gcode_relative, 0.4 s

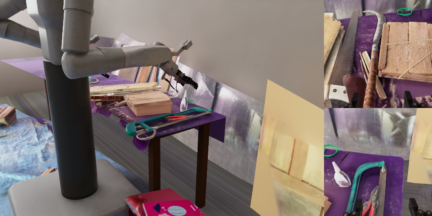R 455 -231 189, 79 12 -61, 14 -99 -2, 70. L 255 219 185, 81 -12 -58, -16 -99 -1, 70. Camera -376 -1157 500, 56 76 -32, 81 -59 0

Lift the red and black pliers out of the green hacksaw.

T1 G91 G1 X18.1 Y8.8 Z-24.1 A-0.5 B3.7 C-2.9 S32.1
